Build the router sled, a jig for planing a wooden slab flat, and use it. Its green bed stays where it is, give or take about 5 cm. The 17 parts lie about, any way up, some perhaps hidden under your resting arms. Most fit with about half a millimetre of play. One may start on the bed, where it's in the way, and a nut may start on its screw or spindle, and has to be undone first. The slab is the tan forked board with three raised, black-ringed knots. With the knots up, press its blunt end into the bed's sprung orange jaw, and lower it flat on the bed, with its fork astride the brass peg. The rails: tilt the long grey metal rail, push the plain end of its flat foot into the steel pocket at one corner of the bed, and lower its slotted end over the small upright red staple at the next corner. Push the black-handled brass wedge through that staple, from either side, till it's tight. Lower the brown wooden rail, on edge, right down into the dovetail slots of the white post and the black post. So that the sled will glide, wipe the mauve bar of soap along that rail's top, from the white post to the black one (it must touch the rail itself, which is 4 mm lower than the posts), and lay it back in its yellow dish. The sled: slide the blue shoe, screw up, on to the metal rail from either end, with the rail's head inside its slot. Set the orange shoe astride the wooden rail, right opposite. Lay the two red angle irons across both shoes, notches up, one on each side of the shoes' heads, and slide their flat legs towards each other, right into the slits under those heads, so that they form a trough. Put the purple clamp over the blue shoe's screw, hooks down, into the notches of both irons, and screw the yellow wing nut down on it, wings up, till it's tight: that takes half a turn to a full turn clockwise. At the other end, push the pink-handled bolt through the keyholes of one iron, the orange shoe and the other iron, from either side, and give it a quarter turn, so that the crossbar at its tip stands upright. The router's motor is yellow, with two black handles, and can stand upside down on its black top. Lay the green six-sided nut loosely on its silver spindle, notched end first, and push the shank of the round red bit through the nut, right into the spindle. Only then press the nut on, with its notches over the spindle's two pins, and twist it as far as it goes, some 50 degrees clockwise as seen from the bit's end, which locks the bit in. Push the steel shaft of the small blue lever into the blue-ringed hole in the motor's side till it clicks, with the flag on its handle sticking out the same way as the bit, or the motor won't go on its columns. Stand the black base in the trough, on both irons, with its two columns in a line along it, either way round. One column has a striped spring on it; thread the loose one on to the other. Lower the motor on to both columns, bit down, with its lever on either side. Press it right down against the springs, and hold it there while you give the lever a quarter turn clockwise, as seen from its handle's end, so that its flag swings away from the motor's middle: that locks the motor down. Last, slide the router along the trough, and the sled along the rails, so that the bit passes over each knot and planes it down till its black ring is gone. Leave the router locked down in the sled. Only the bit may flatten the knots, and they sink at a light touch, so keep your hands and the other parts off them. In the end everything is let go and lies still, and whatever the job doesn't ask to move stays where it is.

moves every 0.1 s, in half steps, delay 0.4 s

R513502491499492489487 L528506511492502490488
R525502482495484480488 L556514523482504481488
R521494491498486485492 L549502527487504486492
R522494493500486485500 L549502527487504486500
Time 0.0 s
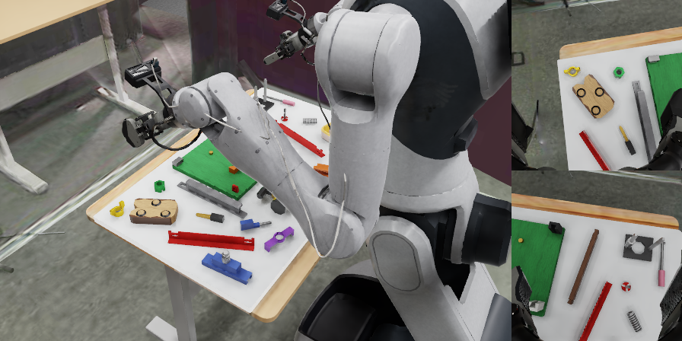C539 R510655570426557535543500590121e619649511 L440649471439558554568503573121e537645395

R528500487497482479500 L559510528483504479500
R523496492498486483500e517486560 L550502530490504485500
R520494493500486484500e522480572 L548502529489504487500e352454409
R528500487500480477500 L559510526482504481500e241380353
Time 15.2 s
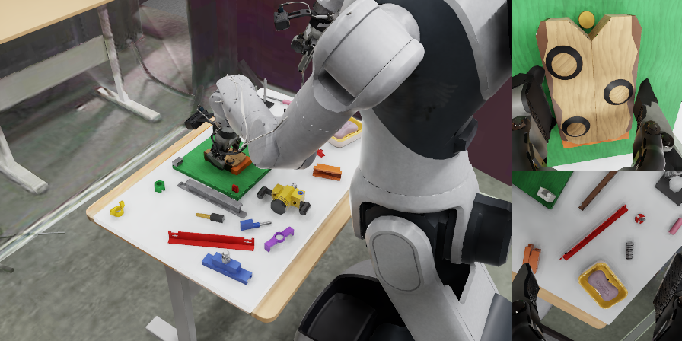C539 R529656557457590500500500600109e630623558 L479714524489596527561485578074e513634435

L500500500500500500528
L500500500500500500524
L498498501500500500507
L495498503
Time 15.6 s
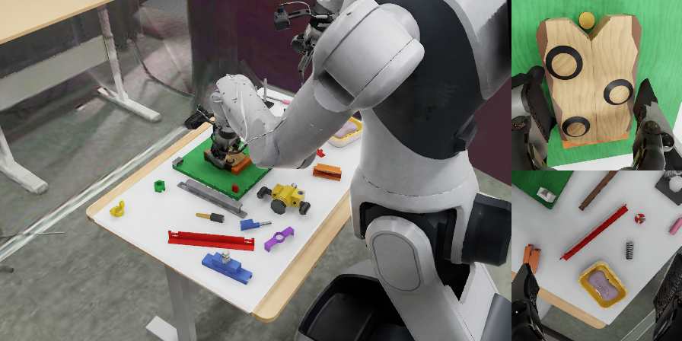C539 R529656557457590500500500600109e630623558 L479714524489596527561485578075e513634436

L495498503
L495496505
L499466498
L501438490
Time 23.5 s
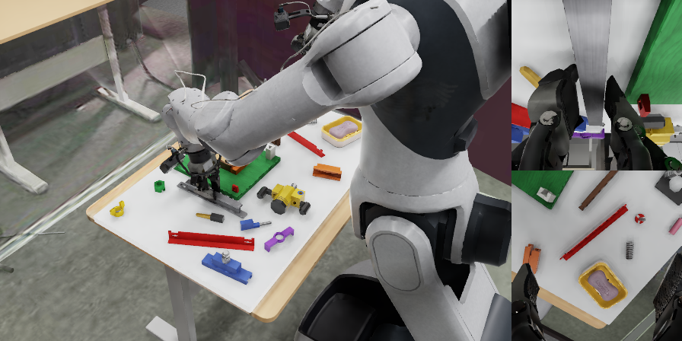C539 R529656557457590500500500600109e630623558 L473715483522596485557499582019e489621428

L494484507504538499490e479468511
L487484503503540503490
L490486506504538501490
L494486507504538501490
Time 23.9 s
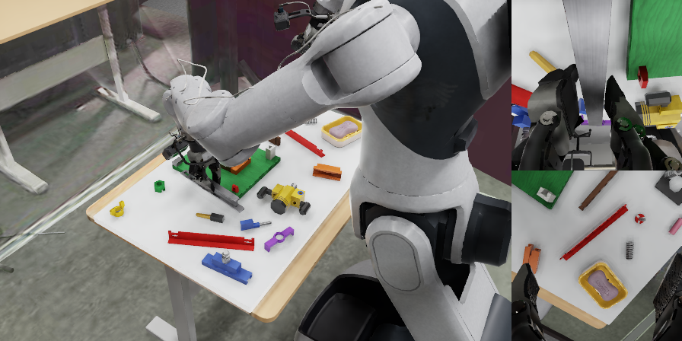C539 R529656557457590500500500600109e630623558 L473707484520597484570497571019e486618425

L496484507504538501490
L496484507504540501490e483470510
L492486506502540501490e480464511
L486484505501540502490
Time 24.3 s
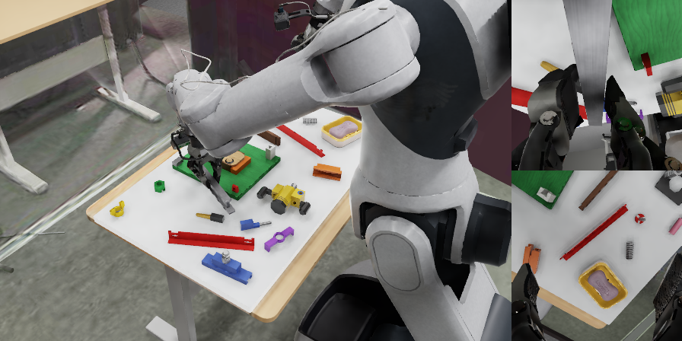C539 R529656557457590500500500600109e630623558 L472705485516597482587495549019e483614427

L492486506504538501490
L496486507504538499490
L493486504504538501490
L492486506504538501490e484468504
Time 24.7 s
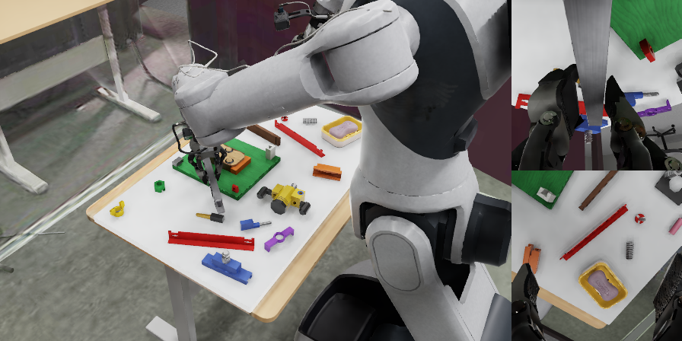C539 R529656557457590500500500600109e630623558 L472703486511597481597493522019e481610428

L494486507504540501490e484464506
L488482505504540501490
L492484506504538501490
L492486506504538501490
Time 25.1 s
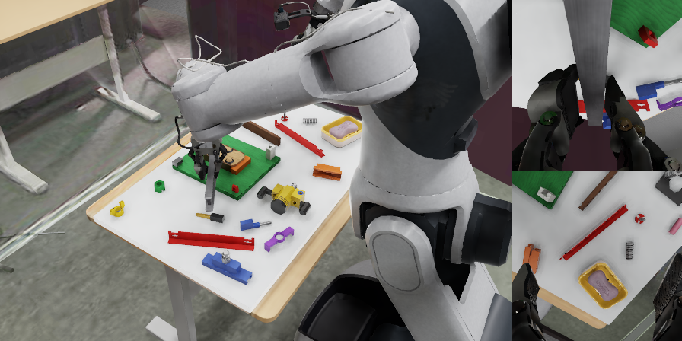C539 R529656557457590500500500600109e630623558 L472701487507598481600492494019e479607428

L494486507504540501490
L492488506504538501490e489472503
L492490508504538501490e490472506
L489494510501540502490
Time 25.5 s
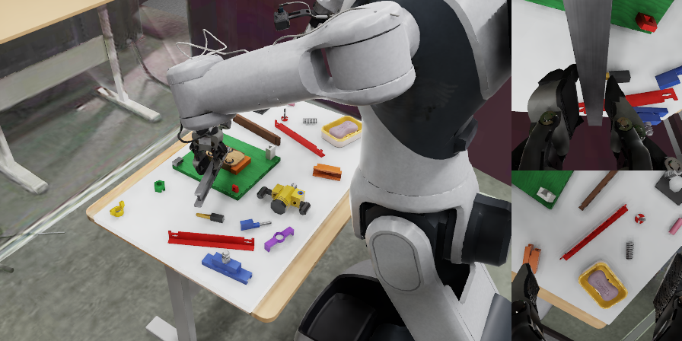C539 R529656557457590500500500600109e630623558 L471699489502599483594492466019e477602429

L493498513501540502490
L494502515502538501490
L492502514501538502490
L490502514501538502490
